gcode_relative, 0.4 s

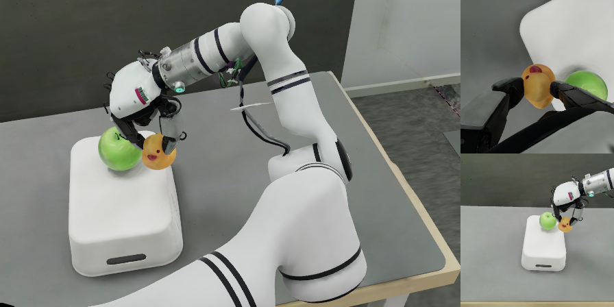R 399 129 195, -2 -8 -100, 43 90 -8, 27, tips 21 44 156, 19 95 163, 3 66 88, -17 69 82, -37 70 77. Camera -287 144 861, 69 -15 -71, -21 -98 0

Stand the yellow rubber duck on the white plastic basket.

G91 G1 X-21.6 Y27.8 Z-10.4 A-0.2 B-0.1 C16.4 S9.8
